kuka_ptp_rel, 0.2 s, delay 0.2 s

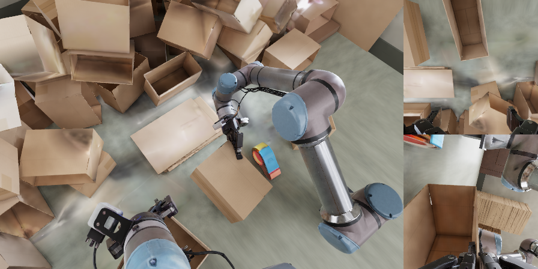R joints 87 -39 75 -43 -68 -103, 427 -74 174, -90 43 -10, -21 -20 96, 4. L joints 71 -127 112 -104 -81 -15, 376 334 526, 50 -1 -86, 2 100 0, 88. Camera 207 290 1127, 36 -29 -89, -62 -78 0

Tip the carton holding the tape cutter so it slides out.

R: PTP_REL {A1 3.61, A2 -3.04, A3 -0.90, A4 -1.75, A5 -0.35, A6 14.41}
R: GRIP(0.3)
